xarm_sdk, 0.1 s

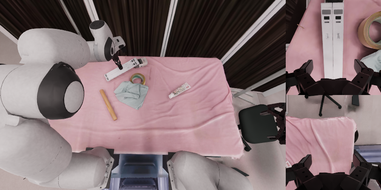R 192 -513 322, 1 -1 -100, -100 -3 -1, 85. L 604 182 115, 7 -11 -99, -85 -52 0, 85. Camera 91 -7 858, 36 1 -93, 5 -100 0
right.set_servo_cartesian([191.9, -513.3, 322.4, -179.6, -0.7, -88.5])
right.set_gripper_position(850)
left.set_servo_cartesian([603.7, 181.7, 115.3, -179.9, -7.5, -58.4])
left.set_gripper_position(849)

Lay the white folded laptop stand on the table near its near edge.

right.set_servo_cartesian([190.4, -513.1, 322.0, -179.6, -0.7, -88.4])
left.set_servo_cartesian([605.0, 181.2, 114.5, -180.0, -7.6, -58.3])
